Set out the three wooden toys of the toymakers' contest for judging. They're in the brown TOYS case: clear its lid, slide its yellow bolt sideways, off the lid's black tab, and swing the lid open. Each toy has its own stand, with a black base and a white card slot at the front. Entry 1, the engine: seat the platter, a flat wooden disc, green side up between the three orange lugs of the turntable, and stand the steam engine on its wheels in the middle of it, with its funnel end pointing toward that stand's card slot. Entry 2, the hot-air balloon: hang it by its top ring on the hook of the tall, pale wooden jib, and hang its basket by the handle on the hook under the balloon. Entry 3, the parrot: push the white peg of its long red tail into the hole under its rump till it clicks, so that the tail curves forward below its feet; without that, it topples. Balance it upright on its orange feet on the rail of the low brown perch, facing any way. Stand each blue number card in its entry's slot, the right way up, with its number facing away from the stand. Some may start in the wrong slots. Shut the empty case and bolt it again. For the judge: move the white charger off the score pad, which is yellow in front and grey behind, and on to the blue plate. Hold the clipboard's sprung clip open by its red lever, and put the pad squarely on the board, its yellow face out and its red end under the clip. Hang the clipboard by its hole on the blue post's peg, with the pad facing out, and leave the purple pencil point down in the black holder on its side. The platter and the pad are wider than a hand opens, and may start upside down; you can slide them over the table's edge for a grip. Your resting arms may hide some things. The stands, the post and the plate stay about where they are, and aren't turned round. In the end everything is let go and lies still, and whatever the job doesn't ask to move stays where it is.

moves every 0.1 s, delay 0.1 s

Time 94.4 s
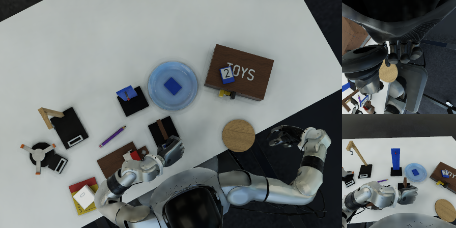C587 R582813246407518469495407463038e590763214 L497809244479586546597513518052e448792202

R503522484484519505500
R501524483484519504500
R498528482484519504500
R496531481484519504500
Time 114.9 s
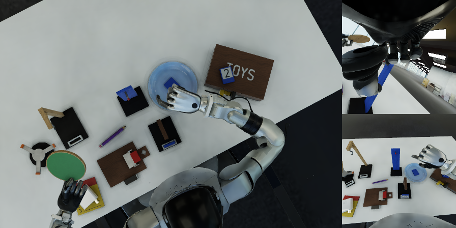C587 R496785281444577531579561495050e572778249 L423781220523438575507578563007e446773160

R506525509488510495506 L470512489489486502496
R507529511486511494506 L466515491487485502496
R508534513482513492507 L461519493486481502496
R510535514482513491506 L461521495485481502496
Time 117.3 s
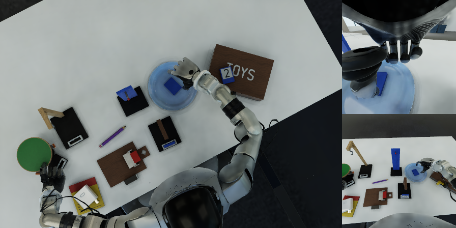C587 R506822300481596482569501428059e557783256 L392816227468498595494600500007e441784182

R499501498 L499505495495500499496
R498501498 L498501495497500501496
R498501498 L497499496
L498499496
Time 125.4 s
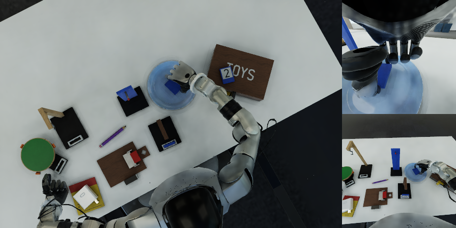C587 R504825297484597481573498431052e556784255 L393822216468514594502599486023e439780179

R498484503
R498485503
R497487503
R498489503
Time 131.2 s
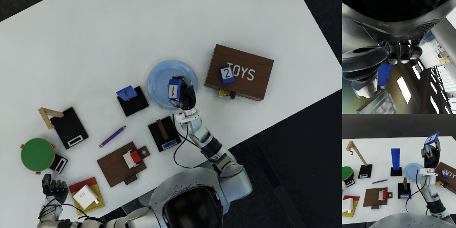C587 R499759282445416499490508401052e543804229 L393822216468514594502599486024e439780179

R493500492
R493500492
R493500493
R495500494
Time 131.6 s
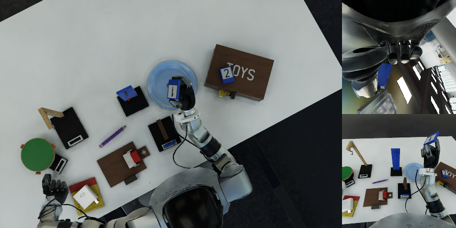C587 R499759282446416498490508401052e542804229 L393822216468514594502599486024e439780179

R497501496
R499500498
hold
hold
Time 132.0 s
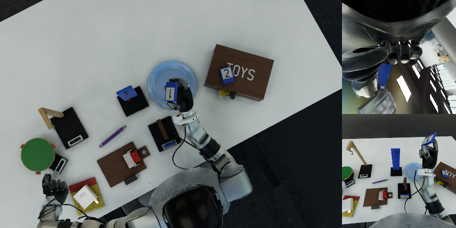C587 R497759280445416497492509401052e542804228 L393822216468514594502599486024e439780179

hold
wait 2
R500502501500499497490 L496493500499500503500
R499503501501498494490 L492486501498499505500
R498506502501497490490 L486474503497499510500
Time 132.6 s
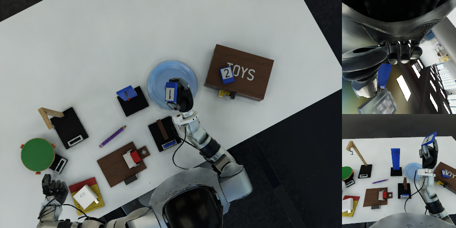C587 R497759280444417496493510401052e543804229 L393821216468515594500599485024e439780178

R498508503502496487490 L483466504497499513500
R498508503501496488490 L483467503497499513500
R498508504502496487490 L482465504496499514500
R498508504502495486490 L480462505495499516500
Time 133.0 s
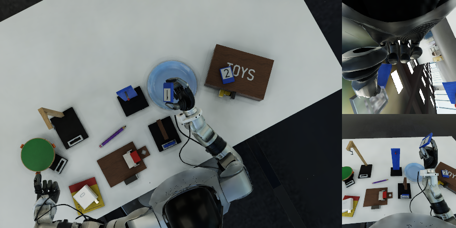C587 R496762280433427491500513401052e548803231 L388812217466515593488597480024e439780178

R499508504502496487490 L482464506496499515500
R499507504502496487490 L482464507497500516500
R498507505502495485490 L482462509497501517500
R499506505502496487490 L484468507496502516500
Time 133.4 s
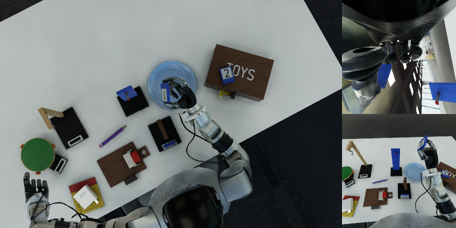C587 R494765281422440484508515402052e553802233 L382801219464513592472593475024e438778179

R499506505502496487490 L487469509496503516500
R499506506503496485490 L487466510495503517500e494489508
R500505506503497487490 L489469510497503515500
R500505506502497487490 L490469510496503515500
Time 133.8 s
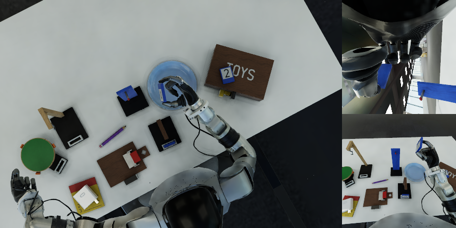C587 R493768281413456477518516403052e557799237 L378790223465510593454585473024e436774181

R500506506502496485490 L491467511495504517500
R501504507502497487490 L492470511497504515500
R501505507502497487490 L493470513497505515500
R500505507503496486490 L494466515497506517500
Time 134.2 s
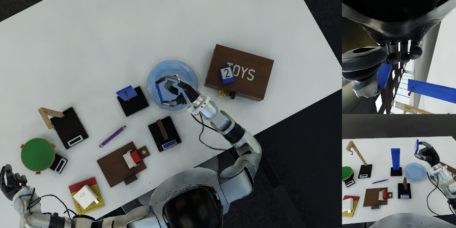C587 R491771282409472469527515405052e561795241 L375781227469509595439575473024e434770183

R501504507503497487490 L495470513497504515500
R500506508502497487490 L497471514497505515500
R500508509502497484490 L498467517497507516500
R501506509502498487490 L498470513497505514500
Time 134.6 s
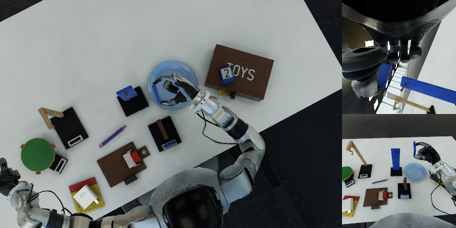C587 R490773282408488462536513408052e562792245 L374771233475506597426563476024e433766184

R501507509502498486490 L500473514496505515500
R500508509503497485490 L502470518497507516500
R501505510503499487490 L501472515498506514500
R501506510503499487490 L503473515497506515500
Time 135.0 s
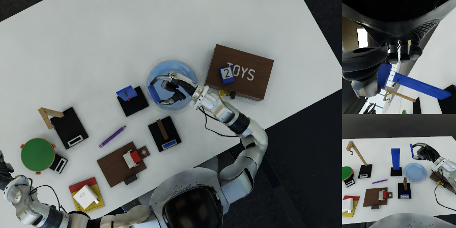C587 R488777282411507455545508411052e563787249 L375760240483506598413547483024e432761187

R501506510503498485490 L505472517497507516500
R502504510503499488490 L504474515498506514500
R503503510502501491490 L506474516497506515500
R503501510502501494490 L508473518497508516500
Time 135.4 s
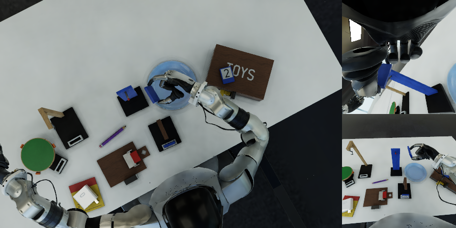C587 R487779283415520451550504414052e563784252 L377753245490507599407535489024e432758189

R504498510503502495490 L507475514498506514500
R504496510502503498490 L508477515498506514505
R505495509501503500490 L511474519497508516505
R504493508502503501490 L509476516498507514500
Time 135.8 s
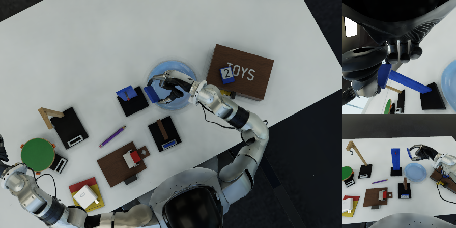C587 R487781283417525450551501414052e562782253 L381746252499509600402520497025e432756191

R504493508502503501490 L512480516497507515500
R504493509502503501490 L515480519497508516500
R503493507502502501490 L513480516499507513500
R502496505 L515481518499508514500
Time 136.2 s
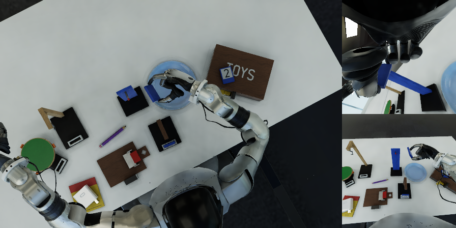C587 R488780284416526452550502414052e563782254 L385739258507512599400504507026e432753194

R501498502 L519480520498509516500
L516482516499507513500
L518483516499508514500
L522481518499509516500
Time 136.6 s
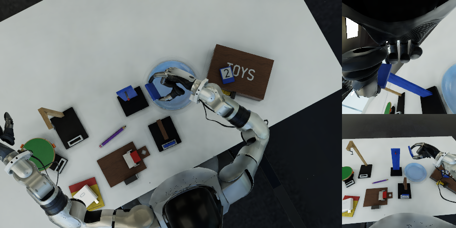C587 R488779285416525453550503413052e563782254 L391735264515517597402490517026e432752197

L530477523499512520500
L532479523499512521500
L533482522499512521500
L534483521500512521500
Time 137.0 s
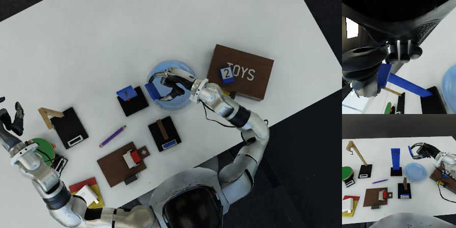C587 R488779285416526453550503413052e563782254 L400730271524524594409471531026e433751199

L536484520500512521500
L537485518500512522500
L539487517501512522500
L539489515501512522500
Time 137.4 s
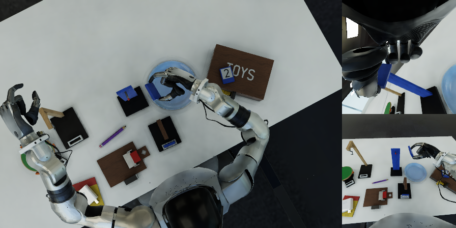C587 R488779285416526453550503413052e563782254 L412727278531532589423453544026e433751202

L540491514502513521500
L540491512502513521500
L542494511503513521500
L542495509503512522500
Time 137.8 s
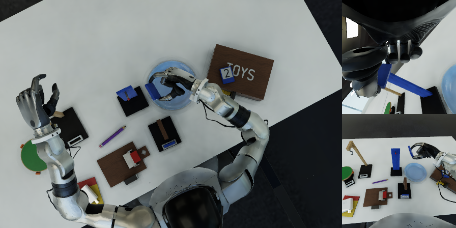C587 R488779285416526453550503413052e563782254 L425728283537541584444438555026e434751204

L542498507503512522500
L541500506503512521500
L541502505504512521500
L541504504504512521500
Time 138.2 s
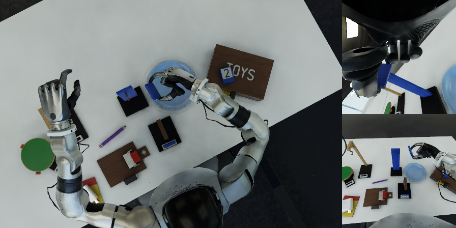C587 R488779285416526453550503413052e563782254 L440730286538550578469428562026e434752205

L540506501505512521500
L540510501504512521500
L539512499504512521500
L538514498504511521500
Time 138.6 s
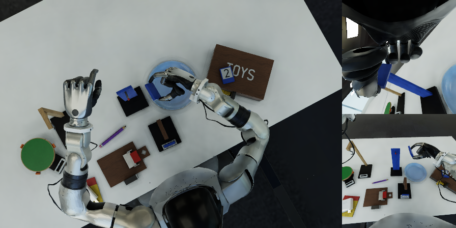C587 R488779285416526453550503413052e563782254 L453736287537558573496423564026e434753206

L524506498504507514500
L523508498504507514500
L525511498505508516500e502507506
L522508498505507513500e501506505
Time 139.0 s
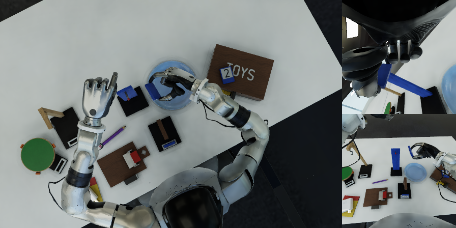C587 R488779285416526453550503413052e563782254 L463743286533564569517424562026e434754207

L522509497505507514500
L522511496505507516500
L519510497504506513500
L519513496504507514500
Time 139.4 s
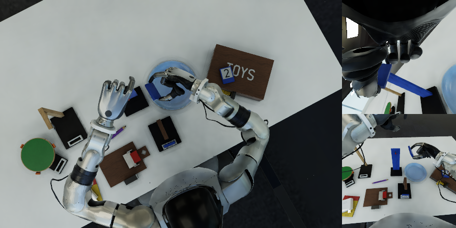C587 R488779285416526453550503413052e563782254 L471750285529568567535427559026e435756208

L521517495505508516500
L518514496505507514500
L518515493505507514500
L516515490505506514500
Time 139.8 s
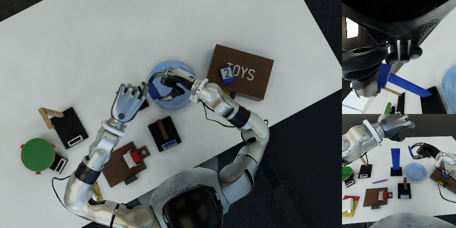C587 R488779285416526453550503413052e563782254 L477758282524572565551434554026e435757209

L515513490504506513500
L511509491505504512500
L507506492505503511500
L505505493504503510500
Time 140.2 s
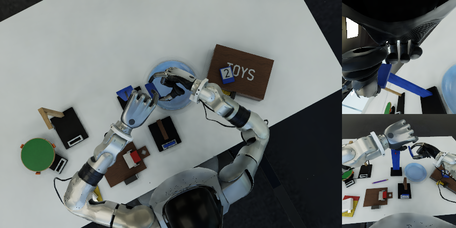C587 R488779285416526453550503413052e563782254 L483765278519574565564441549026e435758208

L504503495504502508500
L503502496504502507500
L502499497504501505500
L501497499504500505500
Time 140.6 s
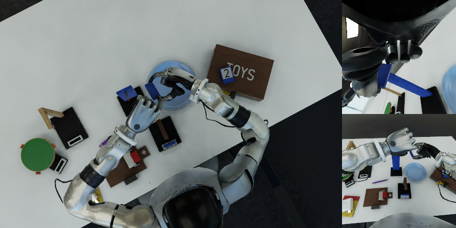C587 R488779285416526453550503413052e563782254 L485769275515575565571446546026e434759207

L501498499504500504500
L501499499504500505500
L501499499504501505500
L500496500504500504500
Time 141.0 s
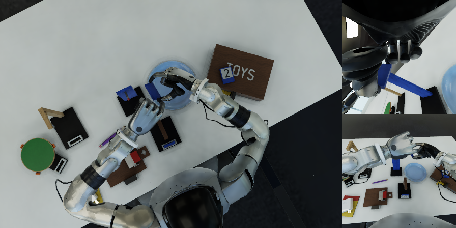C587 R488779285416526453550503413052e563782254 L486771273513575565573449545026e434759207

L499494502503500502500
L499493503503499501500
L498493504503499501500
L498493504503499501500
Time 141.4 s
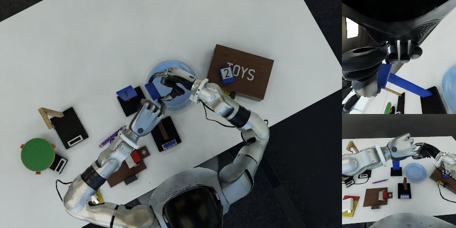C587 R488779285416526453550503413052e563782254 L486771273512575565575450544026e434759206

L498492504503499501500
L499493503503500501500
L499494503
L500497502
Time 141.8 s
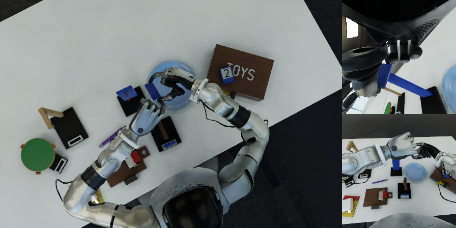C587 R488779285416526453550503413052e563782254 L486770273511574566575450543026e434758207

L501498501
hold
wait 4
L500502502
L501505504501499500500
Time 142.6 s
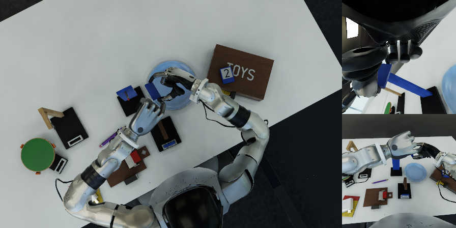C587 R488779285416526453550503413052e563782254 L486770274511574567575450543026e434759207

L501509507
L500512508
L499512508
L499509505
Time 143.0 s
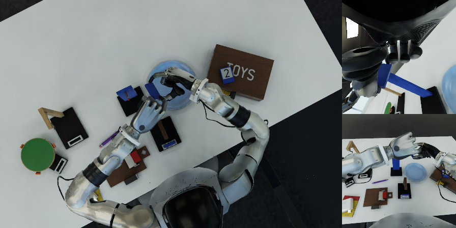C587 R488779285416526453550503413052e563782254 L487771276511572568575449542026e435760209

L499509505
L499509505
L499510506
L499508504
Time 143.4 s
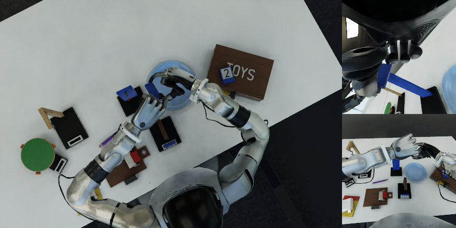C587 R488779285416526453550503413052e563782254 L487773278511572568575449542026e436761210

L500507503500499500495
L500507502500499500495
L500506502
L499504501
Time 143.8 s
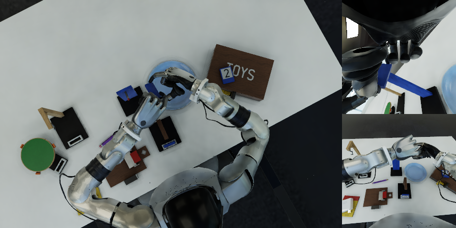C587 R488779285416526453550503413052e563782254 L487775279511572569575449542026e436762211

L499503500
L499503499
L499503499
L499503499
L499502500
L499501500499500500477
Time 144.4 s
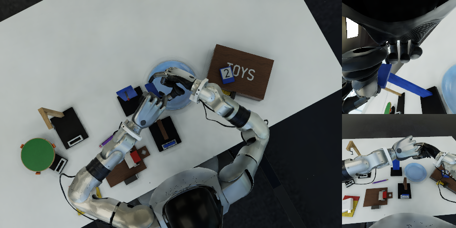C587 R488779285416526453550503413052e563782254 L487776279510572568575449543026e436763211

L499501500499500500477
hold
hold
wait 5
R500500501500501501514
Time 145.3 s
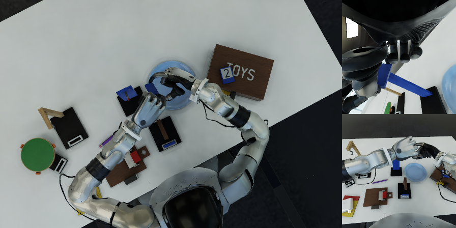C587 R488779285416526452550503413052e563782254 L487776279511573568575449543007e436763211

R500500501500501501511
R500499501500501501510
hold
hold
